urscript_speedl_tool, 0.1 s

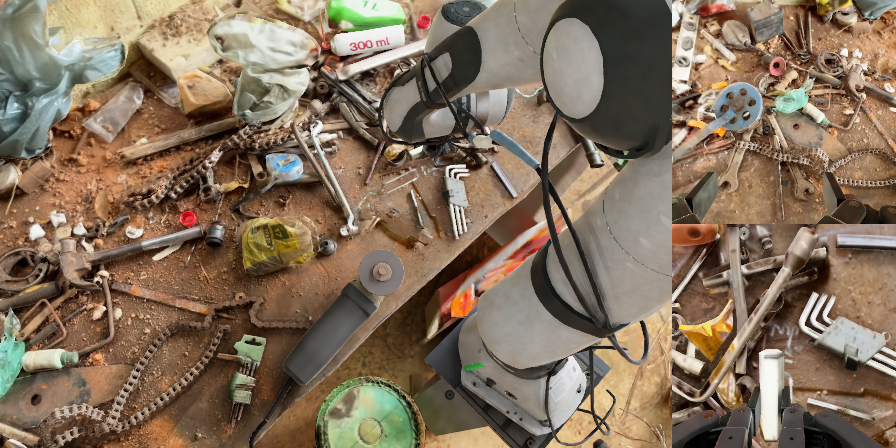R 173 888 560, -1 100 0, 47 0 -88, 20. L -462 573 -54, -31 89 34, 70 -2 71, 89. Camera 970, 0 91 41, 100 0 0

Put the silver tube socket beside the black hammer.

speedl(in_tool([0.149, -0.013, -0.005, 0.00, 0.00, 0.00]), a=5) # right
rq_move(255) # right
speedl(in_tool([0.000, 0.000, 0.000, 0.00, 0.00, 0.00]), a=5) # left
rq_move(1) # left
